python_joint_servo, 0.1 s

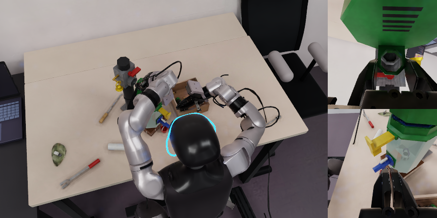R joints -58 -57 30 5 41 26 73, 297 -62 152, 1 89 -46, 100 -1 0, 0. L joints -138 29 -113 23 -3 0 -82, 379 58 246, 59 40 -70, -56 83 0, 38. Camera -237 159 1067, 50 -15 -85, -29 -96 0
right.servo_j([-1.017, -1.002, 0.523, 0.091, 0.710, 0.450, 1.278])
right.gripper.move(0.000)
left.servo_j([-2.401, 0.508, -1.966, 0.400, -0.054, 0.004, -1.434])
left.gripper.move(0.038)

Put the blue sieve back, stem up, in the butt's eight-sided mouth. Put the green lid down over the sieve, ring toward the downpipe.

left.servo_j([-2.421, 0.497, -2.049, 0.350, -0.122, 0.055, -1.367])
left.gripper.move(0.000)
